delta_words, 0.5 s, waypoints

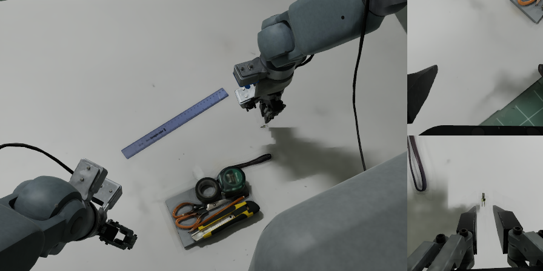R 151 1073 627, 0 100 0, -34 0 94, 19. L -180 950 306, 12 97 23, 89 0 -45, 101. Camera 1124, 0 88 47, 100 0 0

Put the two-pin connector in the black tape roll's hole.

R right 3 down 36 away 2 tipaway 0 L right 0 tipaway 0 open 1
